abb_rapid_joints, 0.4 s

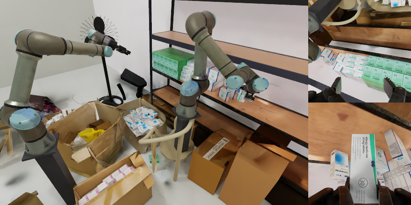R joints -63 -96 133 -97 -40 -119, -81 -900 819, 64 -53 -56, 69 72 11, 41. L joints 40 -56 75 -155 -133 8, 498 -177 984, -17 -84 -52, 93 5 -37, 76. Camera -802 60 1399, 77 -27 -57, -33 -94 0
T_ROB_R: MoveAbsJ [-62.7,-96.4,133.0,-97.4,-39.9,-118.5], vmax, fine, tool0;
T_ROB_R: g_MoveTo 40.8;
T_ROB_L: MoveAbsJ [40.4,-55.7,74.7,-154.9,-132.7,8.2], vmax, fine, tool0;
T_ROB_L: g_MoveTo 75.9;

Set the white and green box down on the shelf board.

T_ROB_R: MoveAbsJ [-63.0,-81.0,131.4,-100.0,-30.2,-134.1], vmax, fine, tool0;
T_ROB_R: g_MoveTo 0.9;
T_ROB_L: g_MoveTo 76.5;
